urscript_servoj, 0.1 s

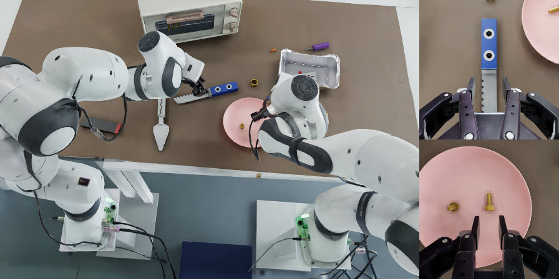R joints 18 -32 24 -167 19 154 -5, 316 -166 71, 25 16 -96, 51 -86 -1, 26. L joints -11 -2 -35 -142 -44 162 68, 418 46 60, 16 -42 -89, -94 -34 -1, 43. Camera -223 -1 1111, 38 1 -92, 7 -100 2
servoj([0.3162, -0.5539, 0.4182, -2.9123, 0.3256, 2.6952, -0.0873]) # right
rq_move(180) # right
servoj([-0.1857, -0.0313, -0.6145, -2.4769, -0.7644, 2.8197, 1.1819]) # left
rq_move(129) # left

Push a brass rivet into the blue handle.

servoj([0.3150, -0.5468, 0.4177, -2.9089, 0.3250, 2.6892, -0.0874]) # right
rq_move(179) # right
rq_move(128) # left
